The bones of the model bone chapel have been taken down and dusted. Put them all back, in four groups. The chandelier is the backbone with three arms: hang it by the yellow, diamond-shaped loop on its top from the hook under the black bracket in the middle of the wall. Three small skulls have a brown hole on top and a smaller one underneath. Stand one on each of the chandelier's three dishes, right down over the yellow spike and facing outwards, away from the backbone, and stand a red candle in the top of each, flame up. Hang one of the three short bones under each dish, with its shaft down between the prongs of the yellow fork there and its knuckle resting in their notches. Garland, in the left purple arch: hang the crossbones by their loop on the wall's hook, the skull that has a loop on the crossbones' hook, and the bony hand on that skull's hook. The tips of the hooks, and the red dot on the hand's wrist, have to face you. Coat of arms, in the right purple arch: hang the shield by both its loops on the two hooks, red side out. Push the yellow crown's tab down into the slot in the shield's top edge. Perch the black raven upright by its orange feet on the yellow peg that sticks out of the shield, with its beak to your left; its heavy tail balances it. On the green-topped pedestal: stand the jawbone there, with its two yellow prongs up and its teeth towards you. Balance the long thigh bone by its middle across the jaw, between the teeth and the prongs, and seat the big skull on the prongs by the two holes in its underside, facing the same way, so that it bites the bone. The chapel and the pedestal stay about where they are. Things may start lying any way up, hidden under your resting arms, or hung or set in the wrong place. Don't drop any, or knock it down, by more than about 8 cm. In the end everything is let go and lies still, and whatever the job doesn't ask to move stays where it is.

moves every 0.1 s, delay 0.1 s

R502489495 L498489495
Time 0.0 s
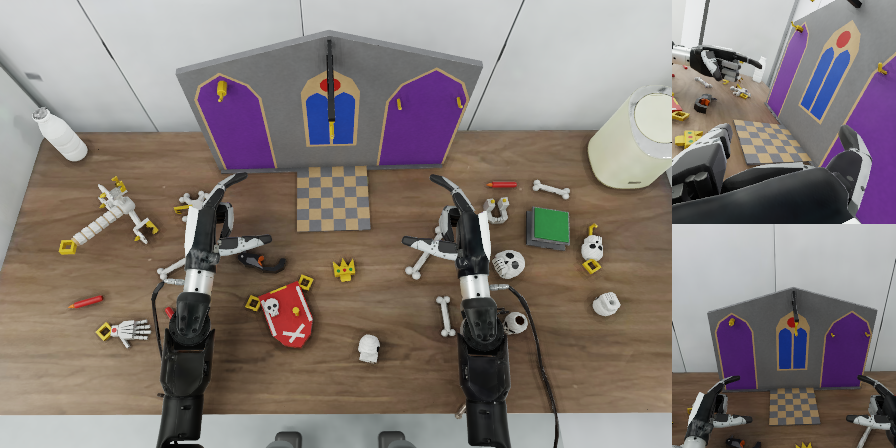C566 R536678338409499541539465585101e558697230 L461681340594489532466458584101e435698232

R503477490 L496477491
R504466486 L494467487
R506463485 L494463486
R512457485505501497500 L485462480504500504500
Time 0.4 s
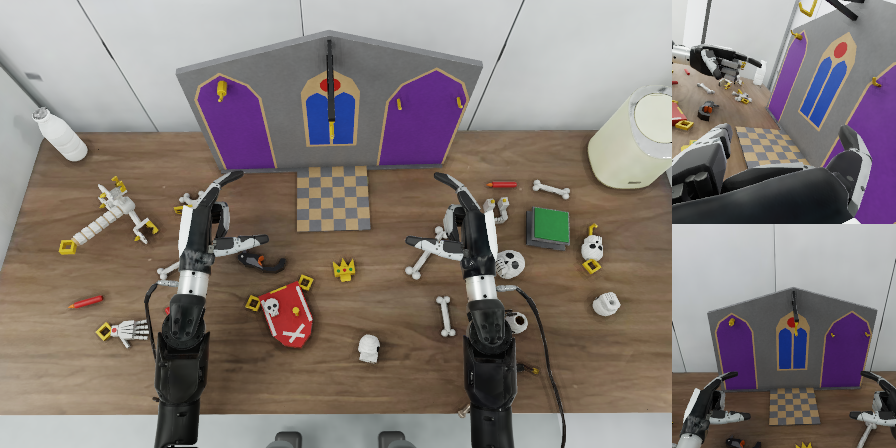C566 R537670335409500542539466586101e560697229 L460672336594489533465460585101e433698231

R518453485509502493500 L477462474507500508500
R526450485513503489500 L466464472510498511500
R529451486514504488500 L461466473511497513500
R531452487515505487500 L460466477512495513500
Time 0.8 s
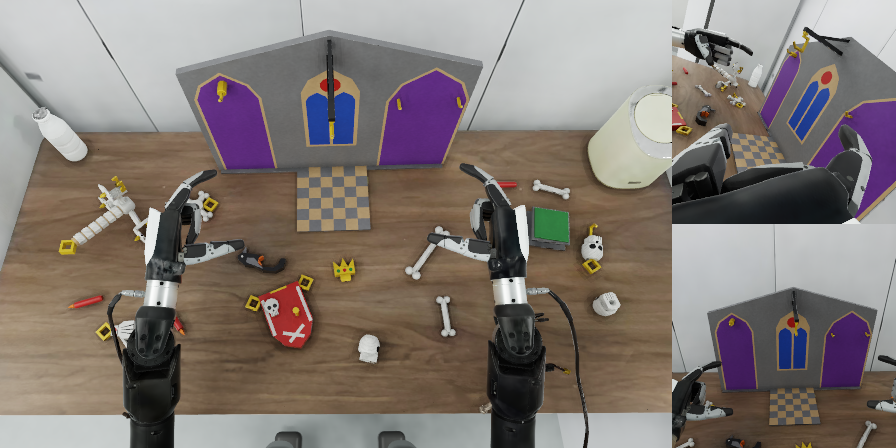C566 R546653329411504545538452579101e567696229 L449659327594495534469447579101e425697227

R530452487515505486500 L461463480514494513500e475493491
R529451487516505485500 L464459483515494512500e479493496
R529451486516505486500e529488510 L465457485515493512500
R528451486515504486500e528486511 L467454486516493512500
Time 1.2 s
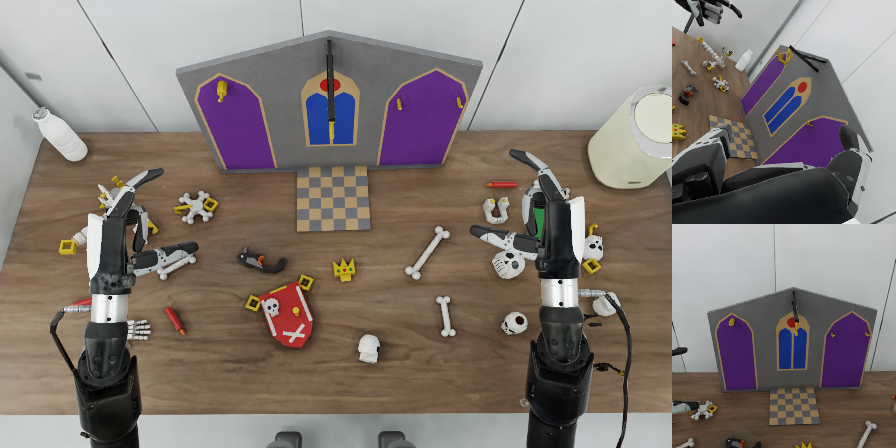C566 R558637325416510553533432565101e579692231 L435645321591501541472430565101e415694225

R528451486515504486500 L468452488516493512500
R529451487516505486500 L470451490516494512500
R529452487516505486500 L472448491517495512500
R527454487514504487500 L475448492516496512500
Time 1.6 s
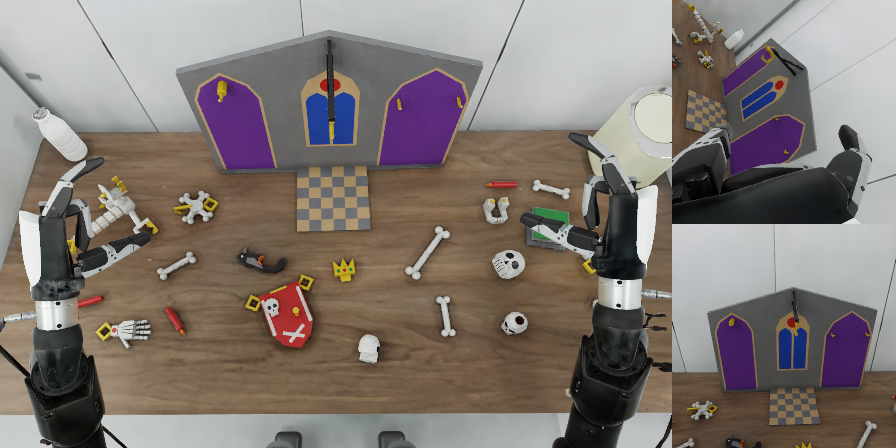C566 R569620320422514561523416549101e590686234 L424628316588505548479414547101e406689227

R526456487513504487500 L477450495514496511500
R522463490511504489500 L482456497511497510500
R518469491510503491500 L486461498509498510500
R509482495505501495500 L492477499505499507500
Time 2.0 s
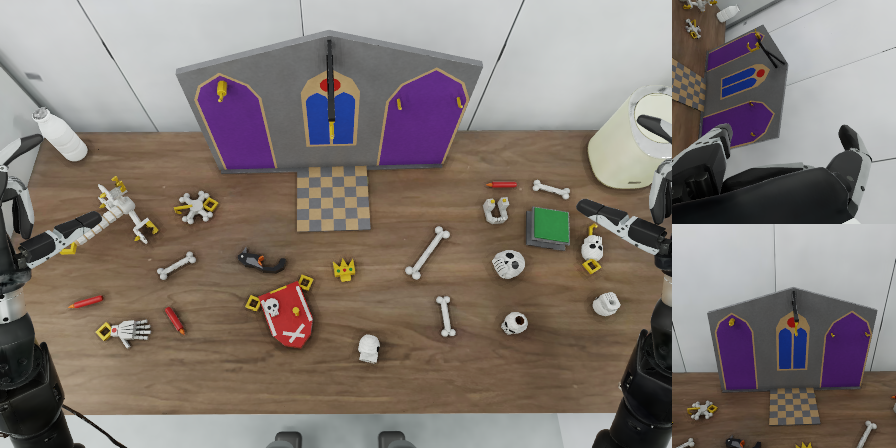C566 R578606316427516567512407535101e599679236 L417612315585508552488406532101e398683232

R502492498 L497489500502499503500
R498498499 L501496500
R498499500 L501499501
R498499500
